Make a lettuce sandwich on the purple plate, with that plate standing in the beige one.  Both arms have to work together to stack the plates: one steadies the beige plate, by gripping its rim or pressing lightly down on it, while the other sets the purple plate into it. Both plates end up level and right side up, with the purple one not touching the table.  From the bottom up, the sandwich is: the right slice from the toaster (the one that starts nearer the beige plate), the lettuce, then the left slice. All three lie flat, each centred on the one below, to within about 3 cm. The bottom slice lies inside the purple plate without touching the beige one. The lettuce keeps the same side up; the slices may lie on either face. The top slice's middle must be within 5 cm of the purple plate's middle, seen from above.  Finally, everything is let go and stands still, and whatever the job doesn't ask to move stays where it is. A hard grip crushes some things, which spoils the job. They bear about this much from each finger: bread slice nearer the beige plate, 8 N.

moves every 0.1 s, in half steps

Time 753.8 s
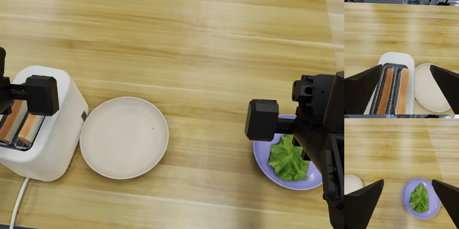C564 R553615309506566575600501491087 L431615324508566575600499490086

R507514493499508508460 L509512494497510509460
R512530486497516517460 L519524491497520517460
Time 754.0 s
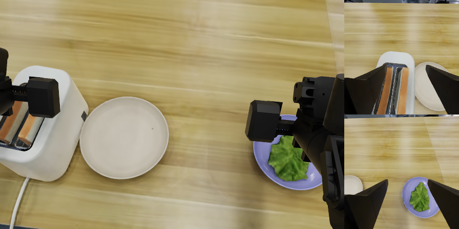C564 R554617308506567574599504488061 L432617324509567574599502486060

R526564467494536536460 L538552477492546536460
R536586453493550552474 L555574466491566552471
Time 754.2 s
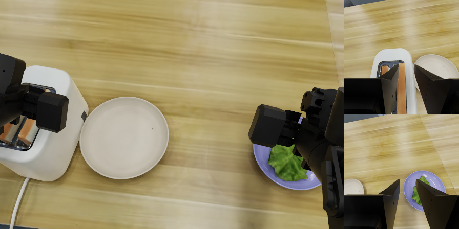C564 R557623304507569572595517474027 L436623321513570570594514469026

R546608441491560565500 L563588454491580561493
R548612438492564567500 L560588449493584560500
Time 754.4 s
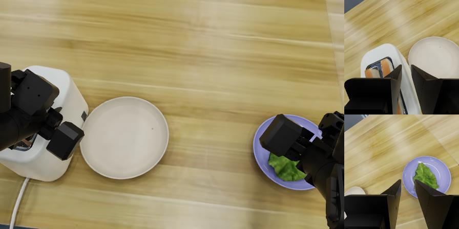C564 R562634298507573568581536453023 L442631316517576563576531442019

R553622433491570573500 L556590439495590562500
R553626432489574575500 L555598431495598562500
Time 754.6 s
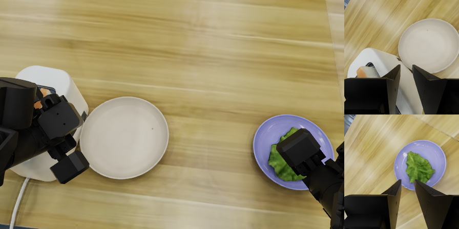C564 R568646291505577564555551434023 L448640309521581555546542421021

R549616434490568571500 L541592436498596557500
R540604442493560562500 L526586440499594551500
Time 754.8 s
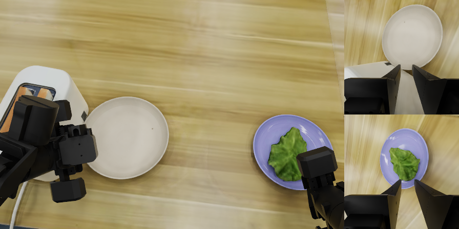C564 R573658284502580560525558422023 L451650302523585547508546412021

R529572460496542543500 L505580448500590545500
R518548474497528529500 L492578455500590543500
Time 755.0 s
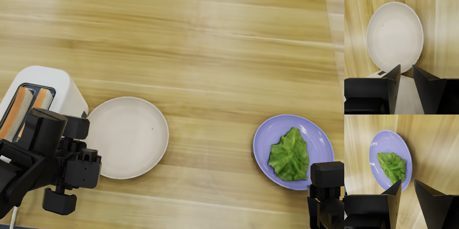C564 R575664280499581559506559420023 L451657297524589539474544414021

R508520490498512513500 L488556470501568530500
R504508497 L492534481501542516500
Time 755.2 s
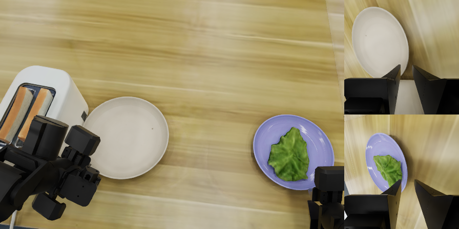C564 R576666279498581559500559419023 L450662294524591534452541423021

L497514492501516506500
L498506498
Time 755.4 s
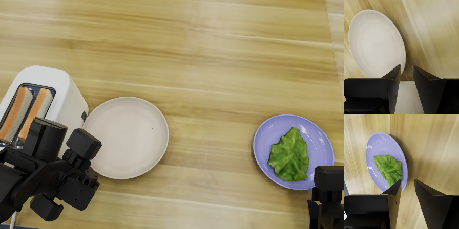C564 R576666280498581559500559419023 L450664294524591533447541425021

hold
hold
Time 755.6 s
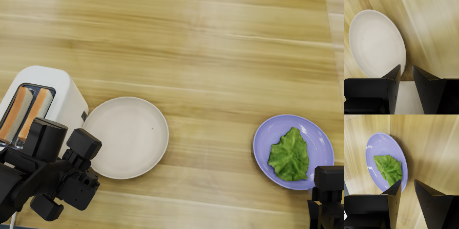C564 R576666280498581559500559419023 L450663294524591533447541426021

hold
R499504504 L503506504
R497510509 L505510505
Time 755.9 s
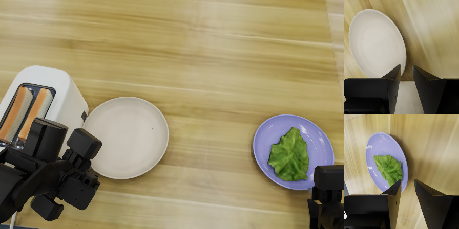C564 R576666280498581559501559419023 L450664294524591533448541425021

R499522516 L508524511
R500530520 L511534514
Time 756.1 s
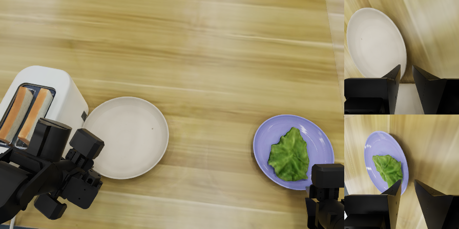C564 R576669282498581559501559419023 L451667295524591533448541425021

R498534525 L511540514
R498534525 L511538514
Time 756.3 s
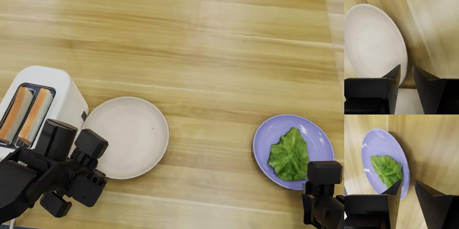C564 R576671284498581559501559419023 L452670296524591533448541425021

R499528516 L508530511
R500520510 L505520505
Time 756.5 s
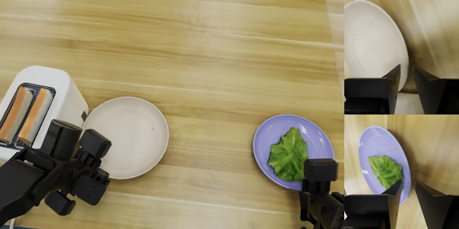C564 R575675286498581559501559419023 L453673298524591533448541425021

R499510504500500500494 L503510504498500500494
R500504502500500500494 L500506500498500500494
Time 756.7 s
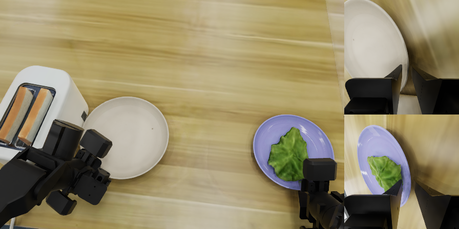C564 R575675286498581559501559419017 L453674298524591533447541425014

R500502500500500500489 L500502500500500500491
R500500500500500500492 L502502500500500500492
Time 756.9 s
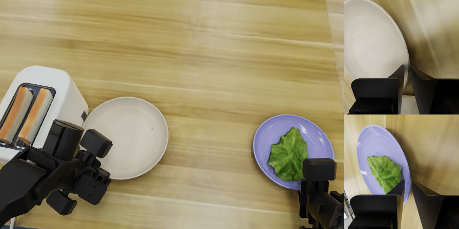C564 R575675287498581559501559419012 L453674298524591533447541425008

R498502500500500500493 L502500500500500500495
R500500500500500500495 L498502498500500500495
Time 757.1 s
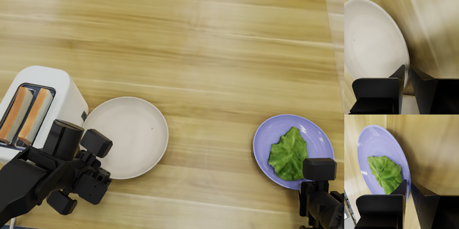C564 R575675287498581559501559419005 L453674298524591533448541425006

L500502500500500500495
L500502498498500500504
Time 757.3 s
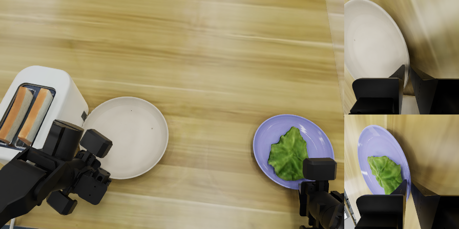C564 R575675287498581559501559419005 L453674298525591533448541425006

R500502498500500500504
hold
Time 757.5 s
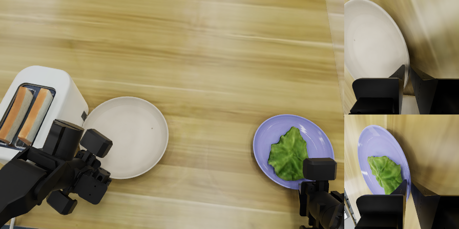C564 R575675287498581559501559419005 L453674298524591533448541425006

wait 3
R500492502
R499484504
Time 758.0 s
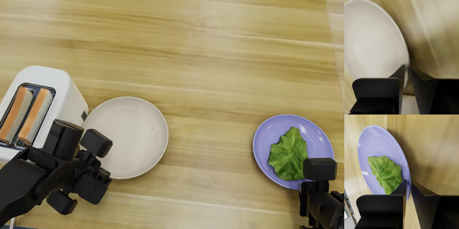C564 R575675287498581559501559419004 L453674298524591533448541425006

R496462511504500501500
R491446518508500501500
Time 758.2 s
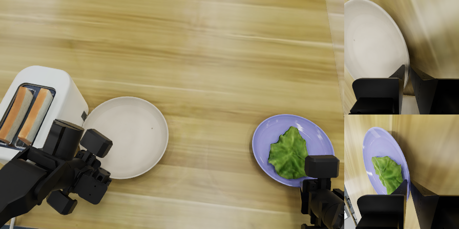C564 R575672287498580559501559420004 L453674298524591533448541425006

R473436529510500500500
R456436536510500500504
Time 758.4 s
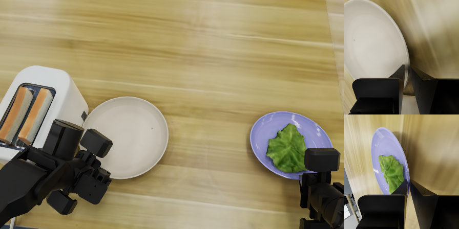C564 R573666290498579562501562421003 L453674298524591533448541425006

R437438546508500501500
R422440553508498501500
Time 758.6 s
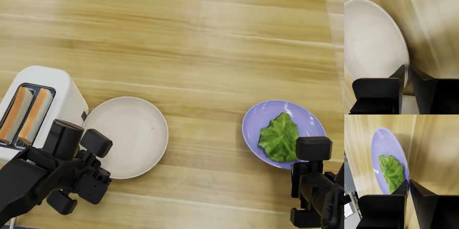C564 R565659296497577564502564423003 L453674298524591533448541425006

R406452552508486501500
R395462550508474501500
